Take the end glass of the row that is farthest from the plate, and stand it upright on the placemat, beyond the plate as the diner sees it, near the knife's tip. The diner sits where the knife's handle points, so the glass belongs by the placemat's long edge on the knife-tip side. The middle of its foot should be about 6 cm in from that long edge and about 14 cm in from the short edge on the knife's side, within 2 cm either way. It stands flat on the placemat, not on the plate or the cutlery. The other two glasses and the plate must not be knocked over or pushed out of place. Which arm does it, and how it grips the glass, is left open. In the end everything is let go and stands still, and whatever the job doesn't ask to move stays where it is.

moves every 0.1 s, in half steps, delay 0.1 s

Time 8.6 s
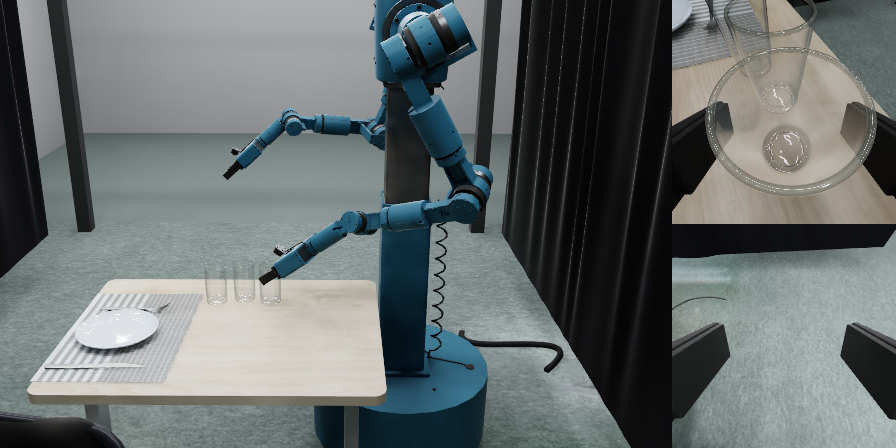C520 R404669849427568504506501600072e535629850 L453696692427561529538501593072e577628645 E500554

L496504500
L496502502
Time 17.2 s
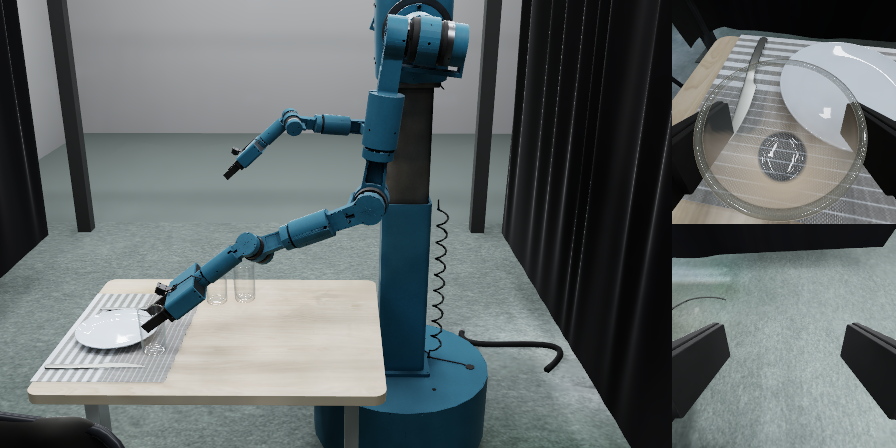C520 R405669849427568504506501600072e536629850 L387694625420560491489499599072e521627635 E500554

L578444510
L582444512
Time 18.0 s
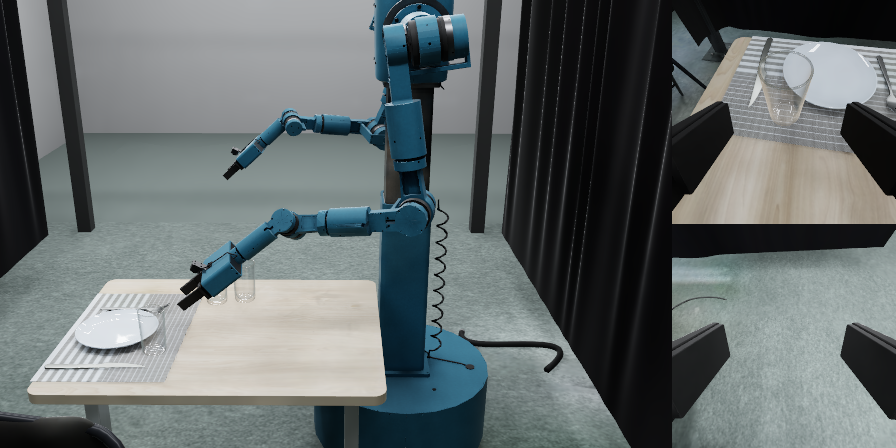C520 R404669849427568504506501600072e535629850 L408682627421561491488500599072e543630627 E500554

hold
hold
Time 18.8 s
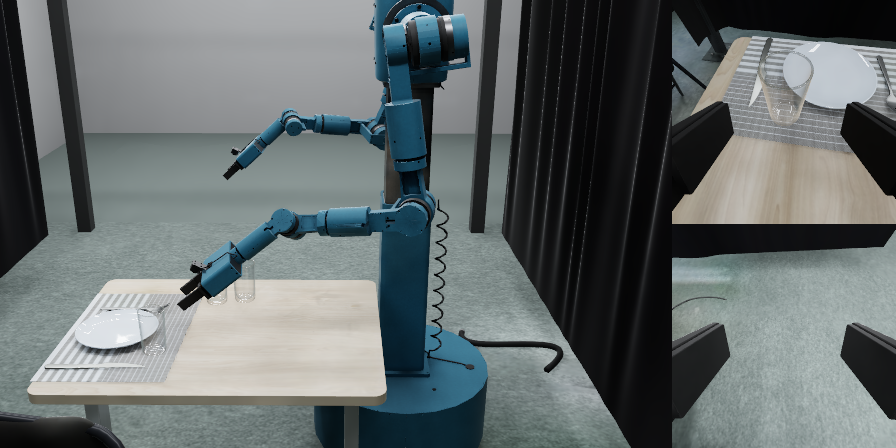C520 R404669849427568504506501600072e535629850 L408682627421561491488500599072e543630627 E500554

hold
hold
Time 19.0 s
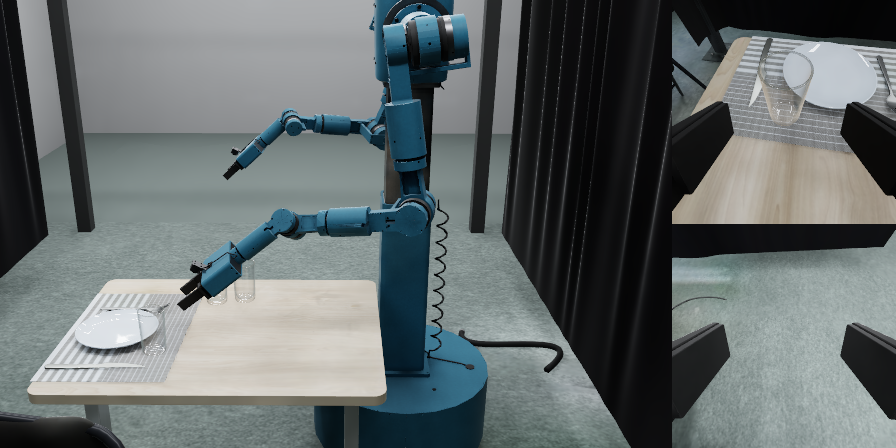C520 R404669849427568504506501600072e535629850 L408682627421561491488500599072e543630627 E500554

done
